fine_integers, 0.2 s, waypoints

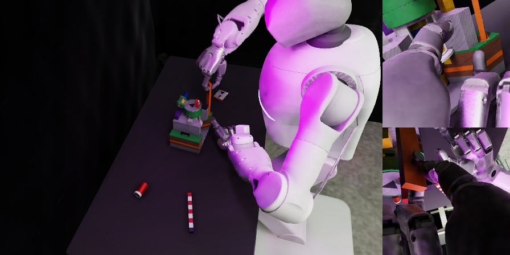R 364 -52 221, -2 16 -99, -79 -60 -8, 6, tips -43 -87 195, -42 -97 193, -28 -77 98, -6 -78 91, 12 -85 82. L 331 8 104, 55 -78 30, -14 -44 -89, 38, tips -50 73 197, -48 120 197, -26 79 99, -6 81 93, 13 87 83. Camera 227 890 994, 16 -67 -72, -97 -22 0
36414,-5191,22149,-26937,13245,1348,587,-4311,-8651,19498,-4179,-9657,19301,-2796,-7712,9802,-640,-7763,9149,1235,-8467,8167,33076,850,10390,-8388,15388,-23738,3782,-4993,7327,19730,-4806,12001,19723,-2631,7931,9909,-606,8147,9347,1280,8659,8312

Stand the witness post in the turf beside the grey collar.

36409,-5192,21436,-26943,13242,1322,0,-4354,-8567,19546,-4181,-9666,19306,-2796,-7712,9801,-641,-7764,9148,1235,-8468,8167,33069,829,10407,-8366,15394,-23750,3997,-4971,7383,19717,-4776,11916,19702,-2631,7932,9908,-607,8148,9347,1280,8659,8312
